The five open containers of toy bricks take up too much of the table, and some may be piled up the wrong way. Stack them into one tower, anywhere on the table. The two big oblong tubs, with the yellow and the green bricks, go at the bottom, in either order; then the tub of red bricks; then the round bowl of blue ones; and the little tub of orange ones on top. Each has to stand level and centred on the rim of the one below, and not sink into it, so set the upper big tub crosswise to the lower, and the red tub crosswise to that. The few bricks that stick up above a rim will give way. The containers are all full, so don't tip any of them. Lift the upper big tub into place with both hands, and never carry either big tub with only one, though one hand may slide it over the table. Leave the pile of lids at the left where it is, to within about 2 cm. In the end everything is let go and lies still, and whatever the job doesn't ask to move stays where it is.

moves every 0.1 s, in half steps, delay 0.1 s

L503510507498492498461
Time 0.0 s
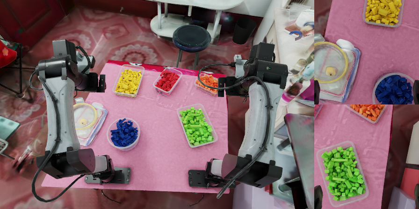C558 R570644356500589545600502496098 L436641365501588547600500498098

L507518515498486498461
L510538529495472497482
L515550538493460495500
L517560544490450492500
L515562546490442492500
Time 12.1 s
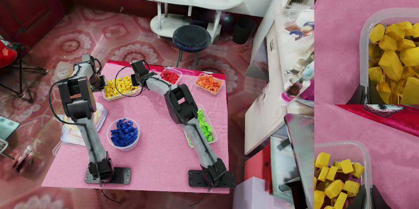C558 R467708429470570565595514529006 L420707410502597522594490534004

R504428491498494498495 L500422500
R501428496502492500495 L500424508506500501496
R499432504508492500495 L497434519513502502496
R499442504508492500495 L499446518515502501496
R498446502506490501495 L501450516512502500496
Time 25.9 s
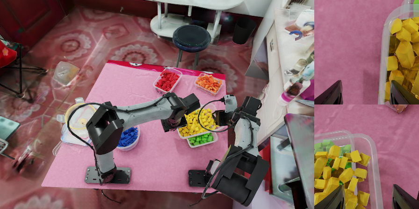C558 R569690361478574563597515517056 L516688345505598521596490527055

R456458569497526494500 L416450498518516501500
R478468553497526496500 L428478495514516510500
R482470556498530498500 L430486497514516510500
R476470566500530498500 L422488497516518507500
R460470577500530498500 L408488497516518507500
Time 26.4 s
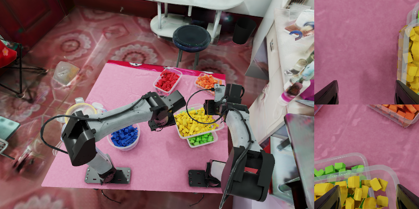C558 R559689371486579559599514505060 L501684344506596526597488523059

R475468560502526498500 L433482501515516505500
R475468562502528498500 L435486498516518507500
R470466569502528498500 L426492498516518507500
R456470578498528500500 L409492495516520509500
R470472559500524500500 L435486498516518507500
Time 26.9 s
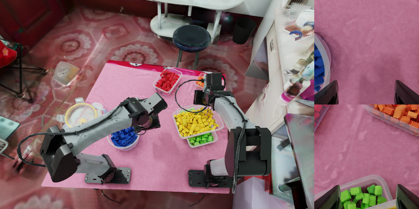C558 R550691381495584554599513490060 L486683343507594532597486518059

R469470561502524502500 L434488496514520508500
R463470564500524502500 L426494496514520510500
R450472577498526502500 L413496492514520510500
R463472560500522502500 L439494491512522508500
R463472562502522502500 L441496489510524508500
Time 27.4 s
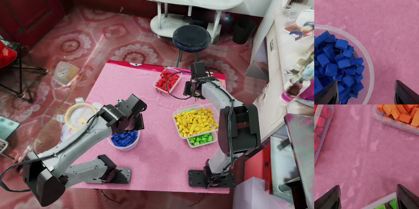C558 R542692391501588548596512475060 L471682343507591540598486515059

R459470565500524502500 L432500486508524509500
R446472578501524504500 L420498485510526508500
R459474561503520504500 L444498484508528509500
R461478560503520506500 L450502481506532509500
R457478563501522506500 L441506481506532509500
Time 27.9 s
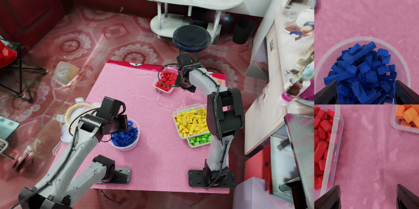C558 R534693401507591541592511462060 L456681343506588547598487512059

R445482574501524506500 L429508479506532509500
R456484555503518504500 L459506479504536509500
R469500549505516505500 L482520489507540507500
R480510543503516504500 L491538496507538505500
R481520540501516504500 L487544498507532505500
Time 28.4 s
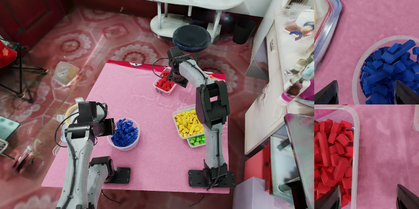C558 R527696410509592537586512450060 L442685341505587549599490508059

R485510529502510502500 L500524498507530503500
R488504521504504501500 L511518502507526503500
R490496520508500500500 L515518505507520503500
R490496522508498500500 L517524503502516502500
R491504518 L515520501500514502500
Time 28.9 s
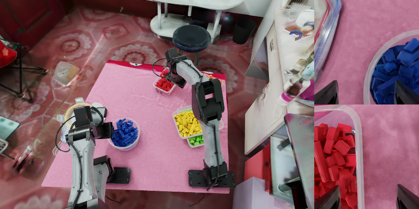C558 R526702413510593536583513445060 L441692342508586551600491500059

R494510511 L515516501502512502500
R494506509 L514512499500512500500
R495506507 L514512499500510500500
R497510507 L515512501500510500500
R497516505 L515516501500510500500
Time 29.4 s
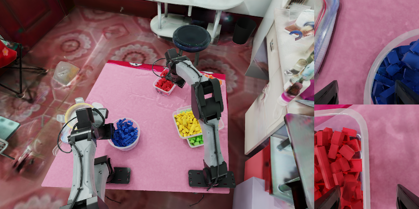C558 R525703415509592537582514445060 L441694342508585551600491499059

R498516502 L514512499498510500500
R498510500 L512506498500510500500
R498504502 L512502498500510502500
L510500498500508502500
L510498498500508502500
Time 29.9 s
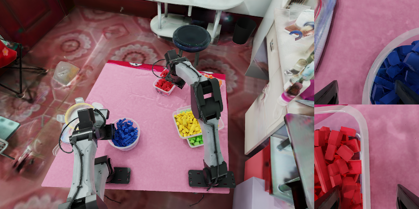C558 R525705415509593537583513445060 L442696343509586551600490499059

L510498498500508502500
L506498499500508502500
R498496502 L504498497
R496494503
R496494503
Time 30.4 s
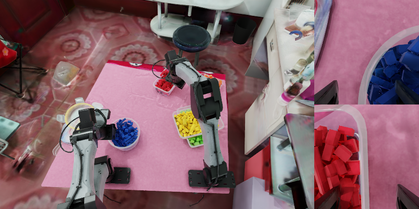C558 R526706415510593536583513445060 L443696342510586551600491496059

R496494503
R498494502
R499494504
R498494502
R499494504
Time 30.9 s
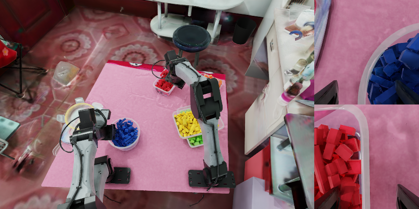C558 R525706415510593536583512446060 L443696342510586550600491495059

R497494505502502502460 L502498502502500498460
R495494505502502502460 L502498502502498498460
R495496505502502502461 L502498502502498498461
R495498505502502502479 L502500502500498500479
R498482502 L500486500500498500495
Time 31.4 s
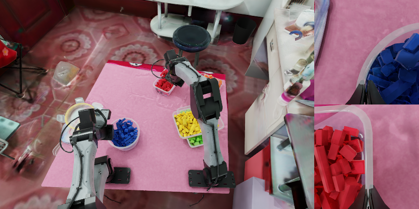C558 R525705415510592537584513447002 L443696342511585551599491494002

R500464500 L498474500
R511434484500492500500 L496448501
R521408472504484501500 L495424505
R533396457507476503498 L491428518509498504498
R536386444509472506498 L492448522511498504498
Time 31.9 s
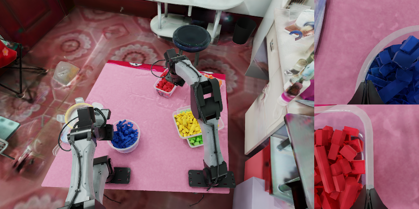C558 R526700411510593534587508452002 L444688341511586550599490494000

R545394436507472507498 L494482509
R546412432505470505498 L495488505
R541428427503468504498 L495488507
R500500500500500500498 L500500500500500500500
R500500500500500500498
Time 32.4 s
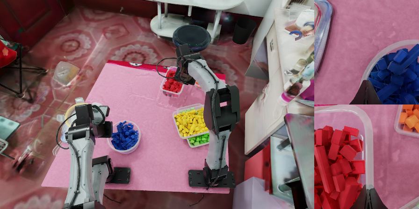C558 R534686402504592538593510466002 L444687341511586550599491494000

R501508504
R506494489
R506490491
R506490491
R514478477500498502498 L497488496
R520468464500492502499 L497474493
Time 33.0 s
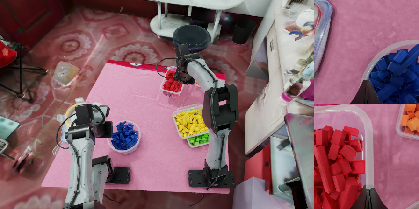C558 R534689403506593536593508465002 L444688341511586549599490494000

R528444444503480504498 L493448493
R540420431505472505498 L487424498506500501500
R541414427507468505498 L491448494509500502540
R534422430507466503498 L495480487507502503540
R526438434503466504498 L498506478502502502540
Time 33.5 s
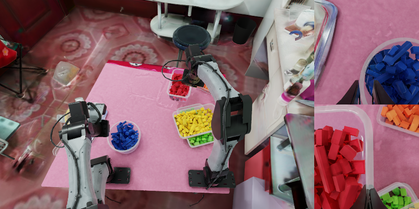C558 R542677390502593538597508477002 L443679338510586550599491495039

R527454430501466504498 L501526485502502500521
R529462427501466504498 L505548493500502500512
R528464423501466504498 L507562497
R526474422503464506498 L505558503
R528486421503464506498 L505554503
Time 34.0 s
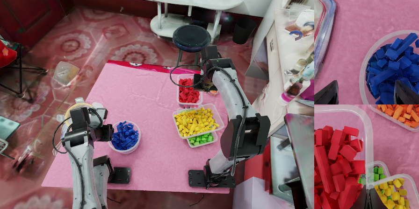C558 R550669376496593537600507494002 L444686337511585552599492493059

R526496422501464506498 L503550504
R510498447501472506498 L498536500
R504500455501472506499 L496530501
R502504457501476506498 L496528503
R507506452501478506498 L498530500
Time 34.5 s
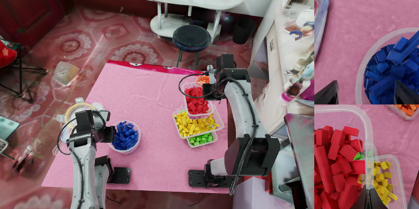C558 R556670365491593535599506508002 L445691338512585552599491493059

R504502458503480506498 L496528499
R501500465502482508498 L496526499
R497502474502484508499 L496522499
R496502478502486508498 L496522499
R494502479502488508498 L496520499
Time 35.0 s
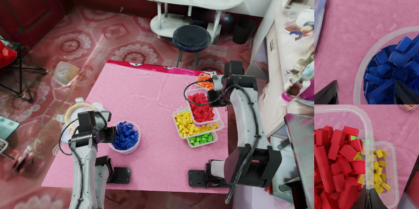C558 R559670359489593534598506516002 L445693338512585552599491493059

R494500477502488508498 L495522497
R494500477502490508498 L495522497
R494500479502490508498 L496522499
R491500483502492508498 L496518499
R490500490502494508498 L495518497
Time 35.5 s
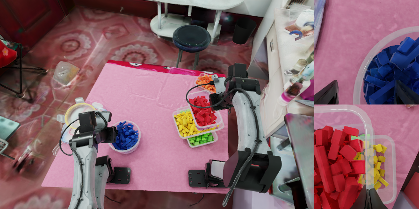C558 R560671356488593534598505521002 L445694339512585552599491493059

R488500492500496510498 L495518497
R488500492500496510498 L495518497
R488500492500498510498 L495516497
R489500494502498508498 L495512497
R489500494502498508499 L496506499
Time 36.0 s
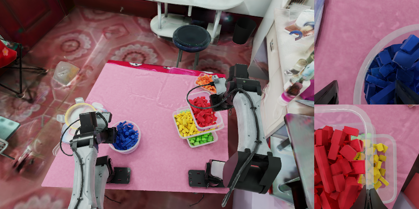C558 R559671355485593534597507522002 L445696338510585551599491494059

R493498497 L498504498
R496500499
hold
hold
hold
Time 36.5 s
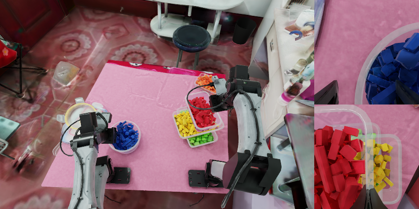C558 R558671355483592534597510522002 L444696338510586551599492495059

hold
R500508502 L500500500500500498460
R501518506 L500500500500500498460
R502528508 L502500502500500498461
R503534506 L502500502502500498479
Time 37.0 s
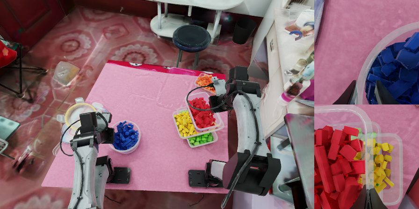C558 R558673355483592534597510522002 L444696338510586550599491495005

R502534502 L502498502502500498495
R504530501500502502498
R505524503 L500486500
R503522504 L500472500
R498514502 L500472502
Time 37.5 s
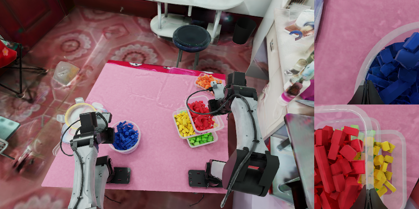C558 R559680355482592534597511521002 L444696338511586550599491495003

R498506502 L501462504
R501502504 L499454506
R501500506 L500448508506502501498
R501502504 L499444515509502502498
R501502504 L499446515511500502498
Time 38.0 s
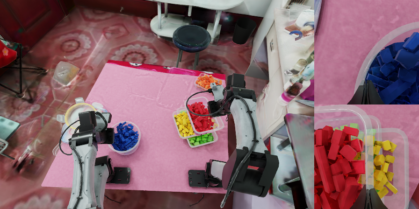C558 R559681355482592534597511521002 L445694337511587547599490495003

R501502504 L498450513509500502498
R501500506 L498450511509500502498
R501500506 L498452513509500502498
L498458513508500500498
L498464511508500500498
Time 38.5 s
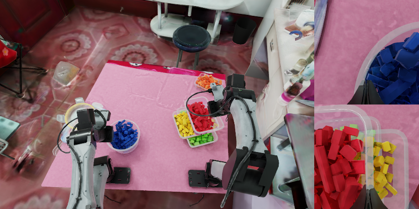C558 R559682355482592534597511522002 L444690337510587548599491495003

L500468508508500500498
L502466510508502500498
L502468510508502500498
L502472510508502500498
L503486506
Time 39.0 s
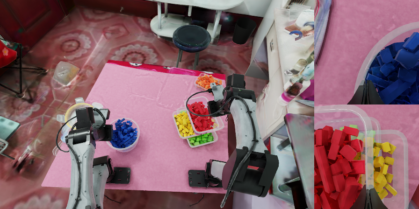C558 R559682355482592534597511522002 L444687338510586550600491495003

L502492502
L502496500
L502496500
L502498502
hold
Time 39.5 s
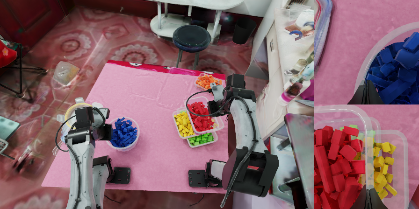C558 R559682355482592534597511522002 L444687338510586550599492494003

hold
hold
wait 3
R498500502
R495502505
R495504505500498500498
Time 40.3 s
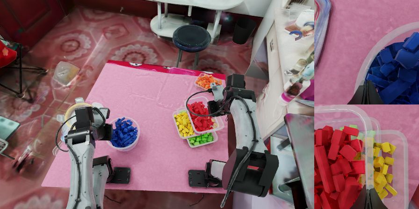C558 R559682356482592535597511522002 L445686338511586550599491494003

R495508505
R494512503
R494514501496498501499
R494510501
R494508501
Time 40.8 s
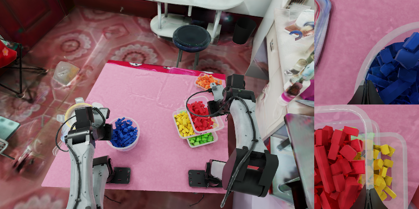C558 R559682356482592536597510522002 L445686338511586550599491494003

R494506501
R494506501
R496506501
R496504501
hold
hold
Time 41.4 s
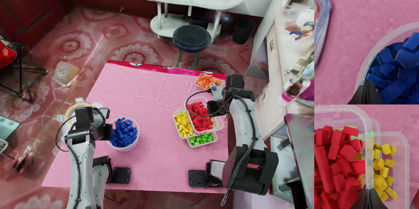C558 R558683356482592534597511522002 L445686338511586550599491494003

hold
hold
R500498500500500500540 L519488504500502500498
R500496500500500500540 L539478511500506500498
R504488499500500500534 L556464518500506498498
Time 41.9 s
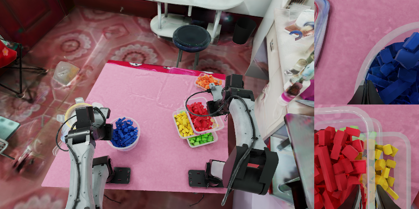C558 R558683356481592534597511523040 L448685339513585551599491489003

R506478497500500498511 L559462521498502498498
R510466498502500498505 L557462524496500501498
R511468504 L532476516496492503498
R518446499506498499500 L547466524498494502498
R525422491506498499500 L573450529498500502498
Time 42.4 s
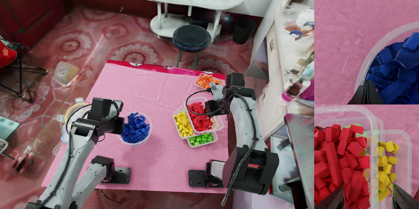C558 R558680354480593531596513523051 L461677342519585549597489480003

R526420519513490495500 L586444532498504502498
R521438545517482495500 L573450531500500502498
R518460552513478495500 L560462527501498504498
R515474538507482497500 L541468521503496504498
R515480544511480494500 L543468520501498506498
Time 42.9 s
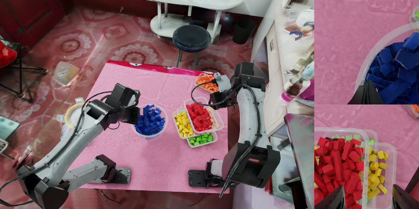C558 R561669360478591535594511531051 L479666347526585545595487471003

R514484552511480496500 L548468519501500506498
R514490564513478495500 L559462521501504506498
R514490552511482496500 L544474516501502506498
R514496550513480495500 L544472516501502506498
R515500556513480495500 L550470517502504508498
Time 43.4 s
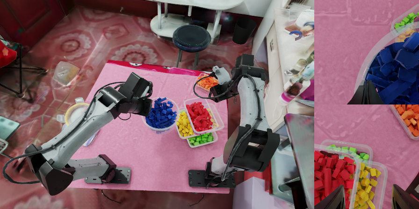C558 R561669370474590536590508543051 L491659351528585544593487465003

R516506564515478495500 L563462521501506506498
R516504550511482496500 L548474517501504506498
R515508546512482498500 L548476515501504506498
R516512552514480497500 L554476516502506508498
R515522558514478497500 L569470519502508508498
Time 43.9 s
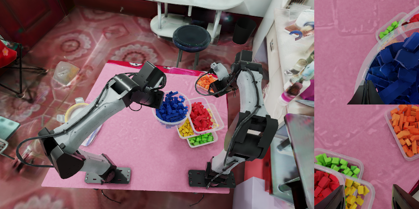C558 R562673381470587539584505555051 L504651355531585541590487459003

R514518542512482498500 L552480517502504508498
R514520540512480498500 L554490516501504506498
R514522542514480499500 L560494517501506506498
R516532550514478499500 L575496520503508506498
R513526536510482498500 L560504513502506508498
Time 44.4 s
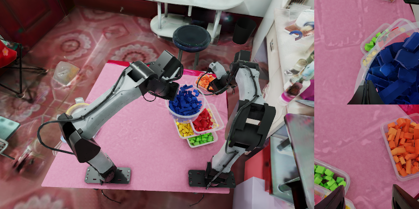C558 R563680390464585539576502565051 L519646359535585540587486453003

R513526538512480500500 L559512511502508508498
R515524544514478499500 L561514513502508508498
R515528546514478499500 L566516514502508508498
R513526538512482500500 L555520510502508508498
R513518534512484500500 L535518503502506508498
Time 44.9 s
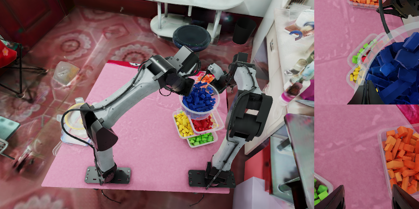C558 R563688397459583538567499574051 L532647363536585538585487448003

R515514534512486500500 L523512502502504508498
R516512532510486500500 L518508499503504507498
R515512526508488500500 L516510497502504508498
R515508524508490500500 L514514497502502508498
R514506520508492500500 L514514497502502508498
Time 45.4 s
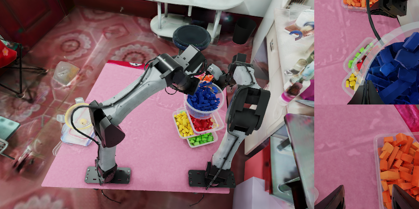C558 R563692401455581538561497580051 L535647364537585538584487447003

R514506520508494500500 L513516495502502508498
R516508521508494498500 L513514495502502508498
R516508521506494499500 L511514496502502508498
R516502517506496499500 L507514497502502508498
R514498511 L503514495502502508498
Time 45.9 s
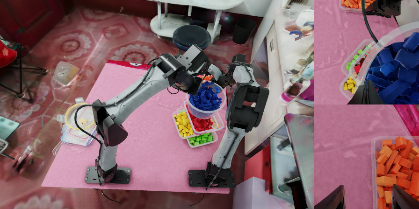C558 R564694403453580537557496582051 L537648365537585537583487446003

R514496508 L503514493502502508498
R516496507 L503514493502502508498
R516496507 L503514493502500508498
R516496507 L501514496500500508498
R512496508 L500510500499500506498
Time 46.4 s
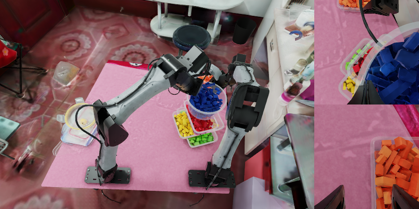C558 R564694404453579538557495582051 L538649363536586536583488445003

R505498507 L499504504
L499496504
L498494502
L498494500
L498496500
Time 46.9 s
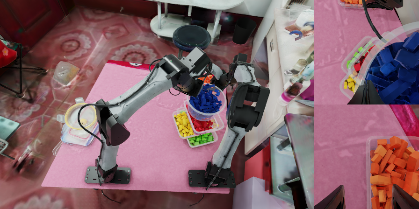C558 R565694404453579539557494582051 L538650364535586536583490445003

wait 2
R497514505500500500509 L500508500
R492526512500500500509 L500520500
R489544508 L500536500
R486552501 L493546495
R484554493493502503500 L490536492
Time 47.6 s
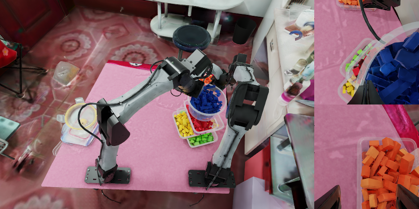C558 R567697409454578543557489582059 L539656365534587536583490445003

R481556485489502504500 L488518492
R479552484487502505500 L488504492
R477546484487502505500 L488500490
R477542484489502504500 L488502492
R479540484489502504500 L490504492
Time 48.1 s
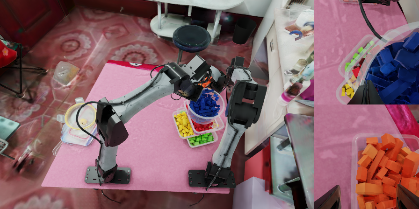C558 R566702410454577543557489581059 L539660365534587536583490445003

R480542481489502504500 L490504492
R480542481488500502500 L488506492
R480538481488500502500 L488506492
R480532481488500502500 L488506492
R482526481488502502500 L490506492
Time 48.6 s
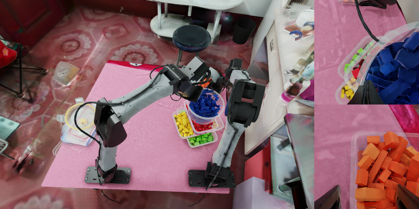C558 R565705411454578543557489581059 L539660365535586537583490445003

R484524481488502502500 L490506492
R484524481490502502500 L488506492
R484524481490502502500 L488506492
R487518484492500502500 L490504492
R496508491 L493504495
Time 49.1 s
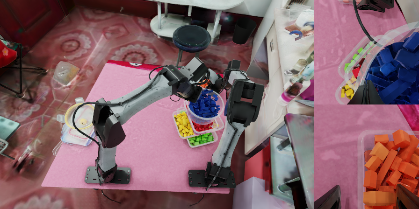C558 R563707409453578540557493582059 L539660364535586537583490445003

R501506494 L495504497
R501504494 L498504498
R501502496 L498504498
hold
hold
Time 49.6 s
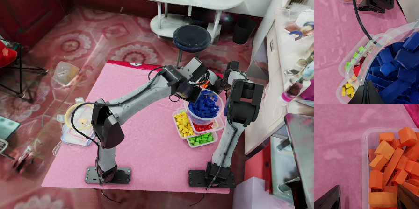C558 R563708408453579539557494582059 L538660364535586537583490445003

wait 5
R500498502500500500460 L500502500498500502540
R500498502502500498460 L500500500498500502540
R500498502502500498461 L500496500500500500534
R500498502502500498480 L502488502502500500511
L500482502500500500505
